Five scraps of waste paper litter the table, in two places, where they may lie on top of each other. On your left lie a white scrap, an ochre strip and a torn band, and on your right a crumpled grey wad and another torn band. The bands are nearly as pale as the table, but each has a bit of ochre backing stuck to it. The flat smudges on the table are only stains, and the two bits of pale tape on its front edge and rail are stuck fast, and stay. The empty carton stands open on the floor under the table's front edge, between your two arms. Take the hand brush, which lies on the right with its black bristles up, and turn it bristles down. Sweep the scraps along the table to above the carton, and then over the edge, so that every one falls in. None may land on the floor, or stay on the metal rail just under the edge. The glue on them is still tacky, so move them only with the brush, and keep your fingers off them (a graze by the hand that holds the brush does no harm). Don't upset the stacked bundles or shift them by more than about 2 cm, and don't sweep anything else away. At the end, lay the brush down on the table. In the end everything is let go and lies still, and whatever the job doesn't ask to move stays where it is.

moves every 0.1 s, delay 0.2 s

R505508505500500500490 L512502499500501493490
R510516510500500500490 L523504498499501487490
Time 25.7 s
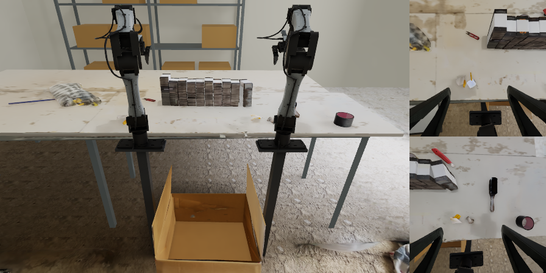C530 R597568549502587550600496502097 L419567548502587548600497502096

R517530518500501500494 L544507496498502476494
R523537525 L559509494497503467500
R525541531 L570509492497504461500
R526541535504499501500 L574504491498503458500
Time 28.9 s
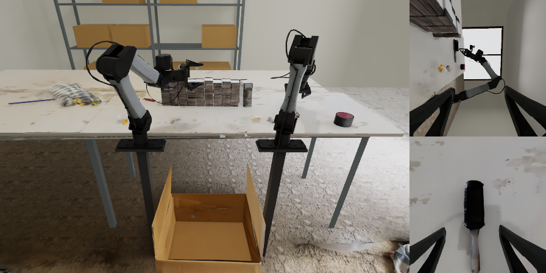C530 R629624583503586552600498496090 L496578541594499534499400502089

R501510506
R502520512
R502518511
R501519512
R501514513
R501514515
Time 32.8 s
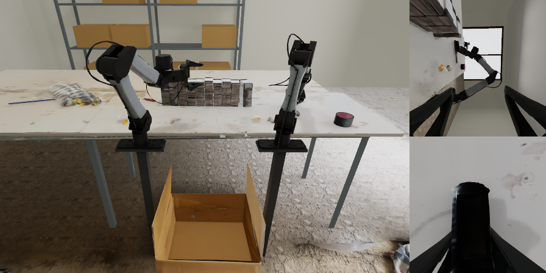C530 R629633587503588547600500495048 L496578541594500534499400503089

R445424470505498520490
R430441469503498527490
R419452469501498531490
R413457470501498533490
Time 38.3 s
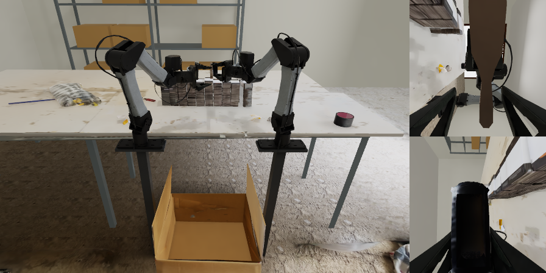C530 R509579568415503552503600500048 L507581545595502531500400505066

L504492506502498498500
L504492505
L504492505
L504492505
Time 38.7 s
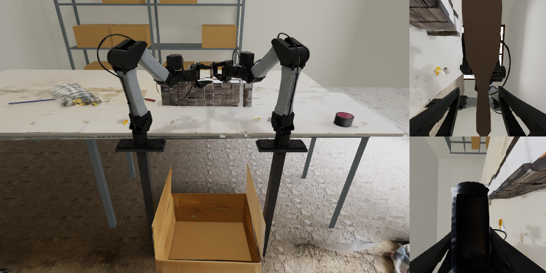C530 R509579568415503552503600500048 L508580546595500532499400504066

L503494505
L502497503
L501499502
hold
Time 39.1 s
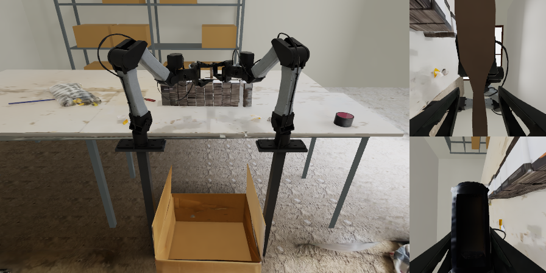C530 R509579568415503552503600500048 L509578548594499533498400502066

hold
hold
hold
L500501499500501500460
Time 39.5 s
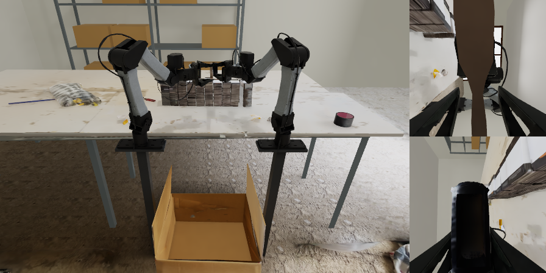C530 R509579568415503552504600500048 L509578548594498533498400502066

L500500499500501500460
L500500499500501500460
L500500499500501500473
L500499499500500500477
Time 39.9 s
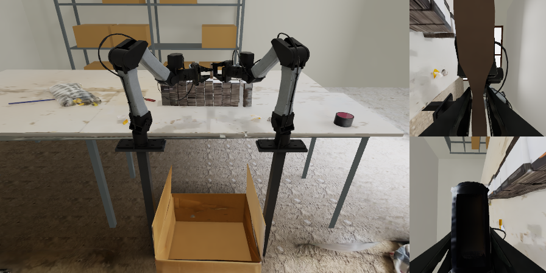C530 R509579568415503552503600500048 L509578548594499533498400503024

L500499500500500500477
L500499500500500500477
R500499500500500500539
R500499500500500500539
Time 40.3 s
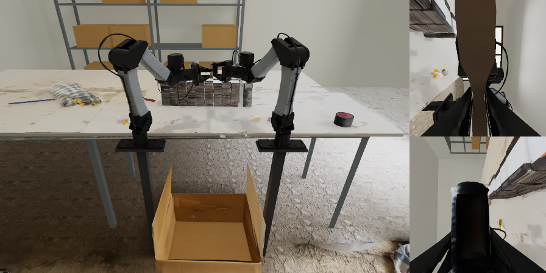C530 R509579568415503552503600500050 L509578548594499533498400503024

R500499500500500500533
L500498500
L500498500
L499497500
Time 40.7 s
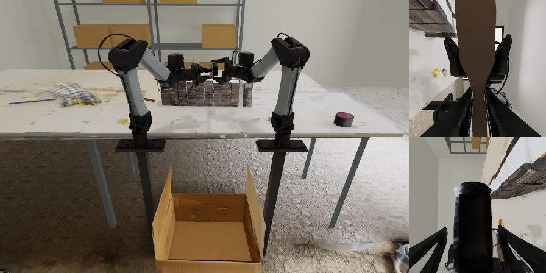C530 R509579568415503552503600500085 L509579548594500533498400504024

L500497500
R511500493 L485497500
R521501487 L470497500
R537503476499499495500 L445503496499498506490
R548508469498499489500 L428510491496497514490
R544515468497497481500 L425521484492496523490
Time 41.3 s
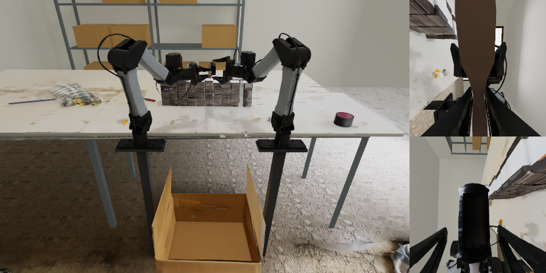C530 R516577565416503554504600502085 L498576550593500537499400503024

R535524470495495475500 L430532480488497529490
R526537473491494470500 L438542478484498532490
R524540476490495468500 L439546476481498533490
R523536475491495468500 L440548471480498533490
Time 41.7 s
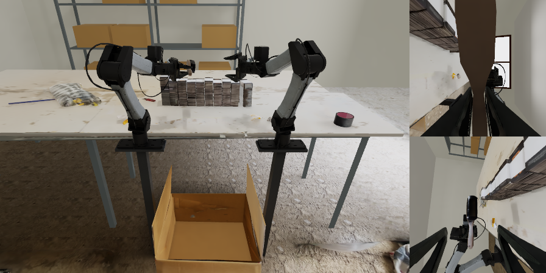C530 R528577559418519554525597503085 L474577550584524548523403508024

R524534474492495468500 L440546466480498533490
R525533475492496468500 L440545463481497533490
R527532476492497467500 L438544462481496533490
R528531476493498467500 L436542457481496533490
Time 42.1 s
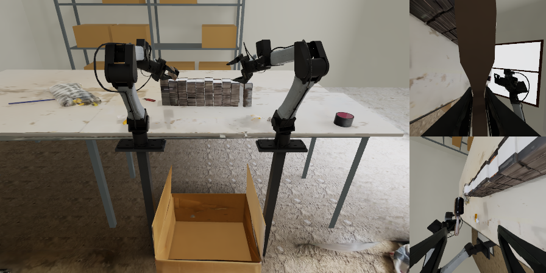C530 R533581555424540551548588502085 L457584547570551550548415521024

R529530477493498467500 L434539455481495533490
R529529477493498467500 L433537450482495533490
R528528477493498467500 L433535445482496532490
R528528477493497467500 L434531439483496530490
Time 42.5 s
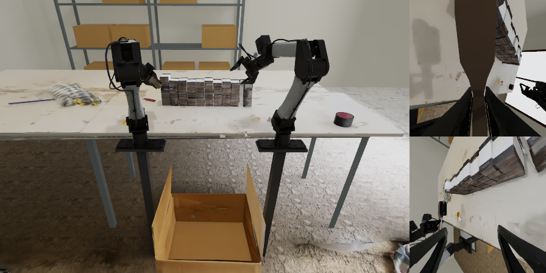C530 R541586551439562549571570500085 L435594539543576548569438538024

R529529478493498467500 L436529435484497529490
R531528479493499466500 L441532431484498527490
R531525479493499466500 L445536430483499524490
R532523480493499466500 L450541432483500522490
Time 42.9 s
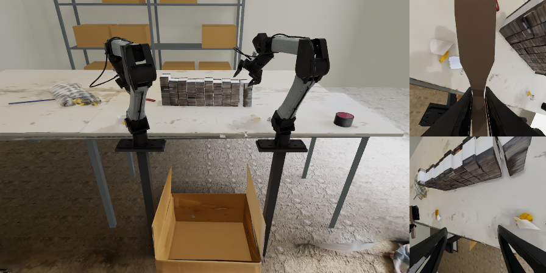C530 R547590546458578546588547501085 L411600525510589544579466552024

R533522480494499466500 L452544437484501521490
R532520481494500469500 L467551455488504515490
R530518482495500471500 L479555472491505511490
R527514486495501477500 L492548488495506506490
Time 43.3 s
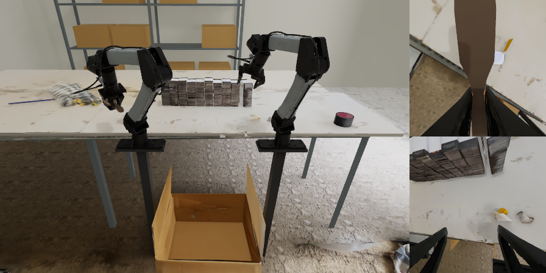C530 R552595542481588543598520503085 L394612505487594530578491562024

R523511488496501481500 L497538495498505503490
R518508491496501486500 L497521498500502502490
R513506492497501490500 L499512498
R510505493497501493500 L504509497
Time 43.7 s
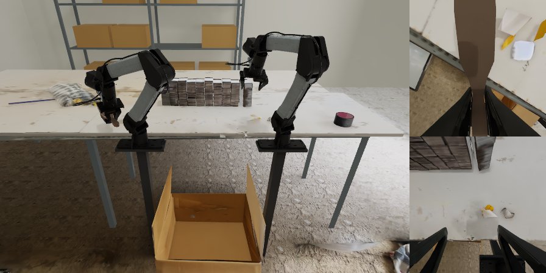C530 R557597540496591542600503503085 L391624504482594528582498557024

R508504493497501495500 L508510495498500497490
R507505493497501496500 L510510494498499495490
R507505493497501496500 L511511494498499495490
R505504494497500496500 L510509495498499495490
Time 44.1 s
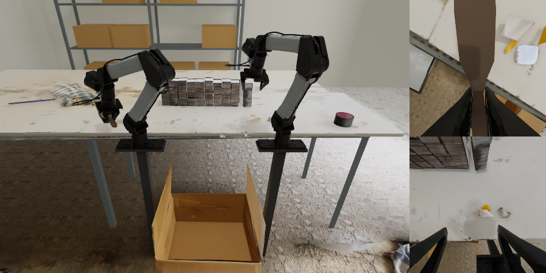C530 R558597540498591542600501503085 L390624504481594529582500557024

R504504495497500497500 L508506496499500496490
R503503497 L505503497
R501502499 L504501498
L503501500
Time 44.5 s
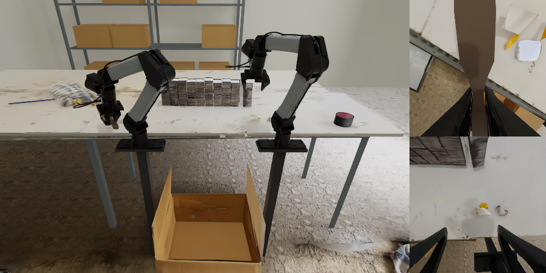C530 R559598538501592539600498503085 L392626503483595528582498557024

L502500501
hold
hold
hold
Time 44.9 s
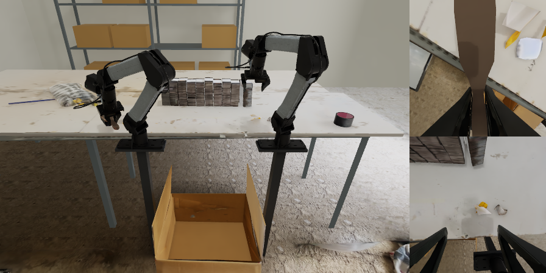C530 R559599538502592539600497503085 L393626502484595527582497557024

hold
L500503502
L500506503
L500506503
L498506503
L496506504
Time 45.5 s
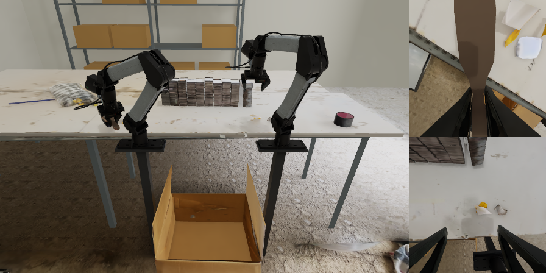C530 R559599538502592539600497503085 L393628502486595527582496557024

L496505504
L496506504
L495506504
L496505503
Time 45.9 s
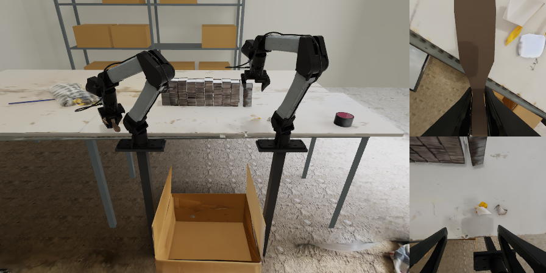C530 R559599538502592539600497503085 L393630502486595527582496557024

L496506503
L496506503
L496506503
L496506503
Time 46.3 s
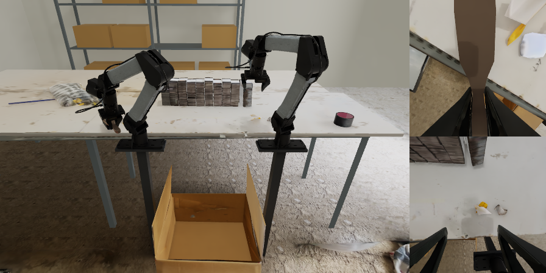C530 R559599538502592539600497503085 L393631502486595527582496557024

L496506503
L496506503
L496507503
L497508502
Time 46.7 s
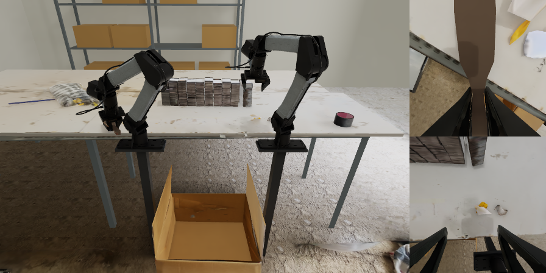C530 R559599538502592539600497503085 L393633503485595527582496557024

L498509501
L500510500
L502512499
L503513497497499499490
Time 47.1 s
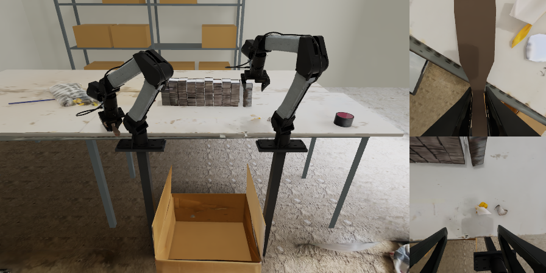C530 R559599538502592539600497503085 L391635504483594530583497556024

L505515496497499498490
L500500500500500500490
L500500500500500500490
hold
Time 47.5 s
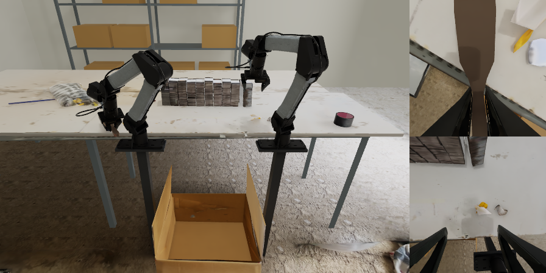C530 R559599538502592539600497503085 L390635505480593532583499556024

L502501500
L510499501498503497490
L517497503496506495490
L526496510496513495490
L530496516496518496490
L532497519496521497490
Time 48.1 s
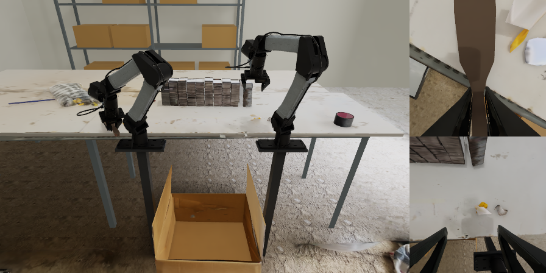C530 R559599538502592539600497503085 L393635507484593532587498550024

L531498520497522498490
L531498519497521499490
L531498518498521500490
L532498516498521500490
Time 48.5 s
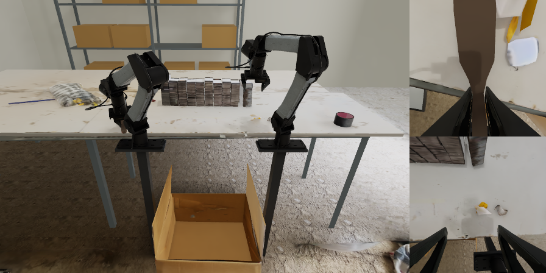C530 R559599538502592539600497503085 L405635514495594533597496525024

L532498513498520501490
L533498511499520501490
L534498510499520501490
L534498507499520501490
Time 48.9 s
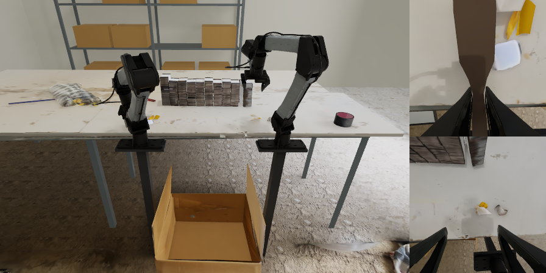C530 R559599538502592539600497503085 L417634519505594532600496497024

L534498506499520502490
L534498503500520502490
L534498502500520502490
L534498499500520502490
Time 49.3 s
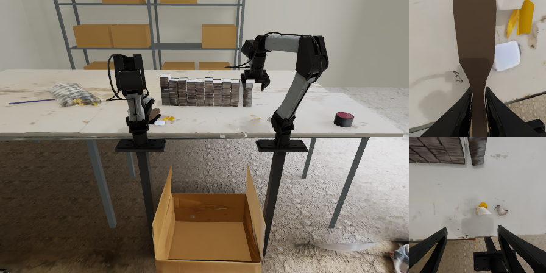C530 R559599538501592539600497503085 L432634521515595529594495467024

L534498497501520502490
L534498495501520502490
L534498493501520502490
L532498490501519502490
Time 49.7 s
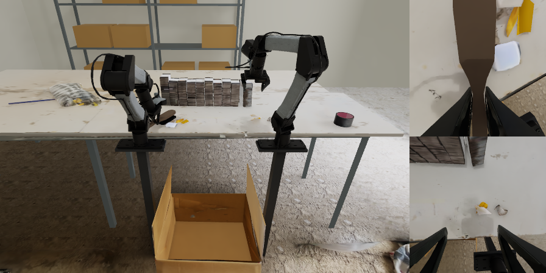C530 R559599538501592539600497503085 L443634519522595524583495445024

L531499489501517502490
L528499488502515502490
L526499487502513502490
L524499486502511502490
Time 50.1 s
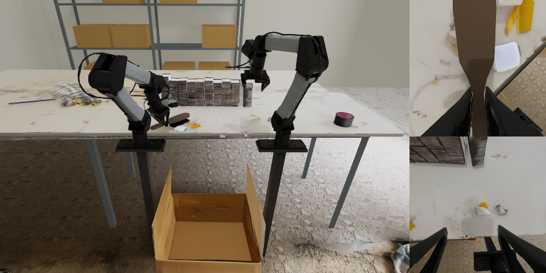C530 R559599538501592539600497503085 L455634514527595517567494426024

L522499486502509502490
L521499485502508502490
L520499485502507501490
L519499484502507501490
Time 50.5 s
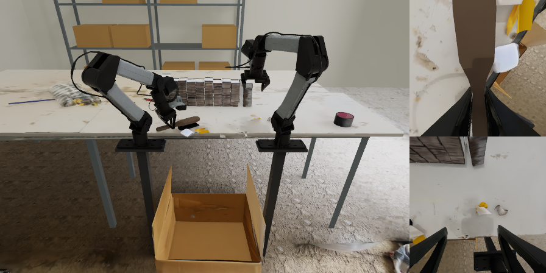C530 R559599538501592539600497503085 L464634507529595512553495415024

L518499484503507501490
L516499483503509501490
L515499482503511501490
L514499480503514501490
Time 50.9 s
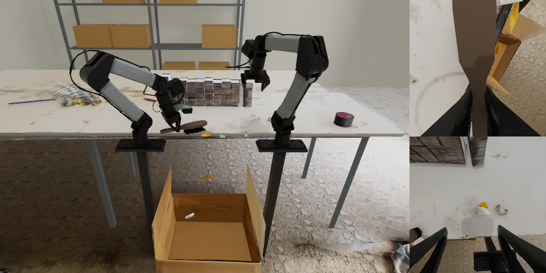C530 R559599538501592539600497503085 L470634499531595508539495408024

L513499478503516501490
L509490481503510500490
L505480485503504500490
L502465505503498500490
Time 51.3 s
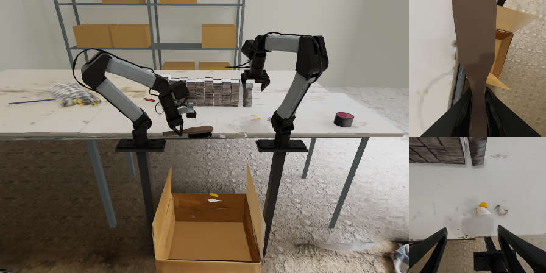C530 R559599538501592539600497503085 L474634488531595500520494402024

L504453523504496499490
L503452540504496499490
L499457543
L497468536501503502490
